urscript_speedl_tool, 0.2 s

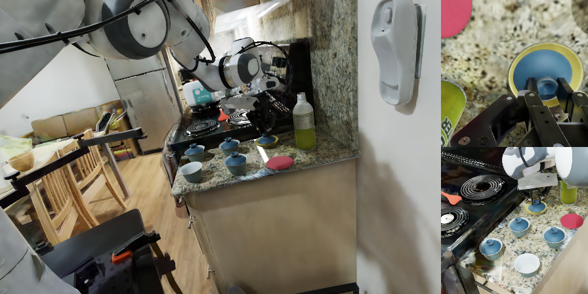R 97 338 846, 7 100 5, -62 0 78, 27. Camera 393, -9 38 92, 97 23 0

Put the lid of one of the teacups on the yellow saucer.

speedl(in_tool([-0.017, 0.015, 0.031, 0.00, 0.00, 0.00]), a=5)
rq_move(254)
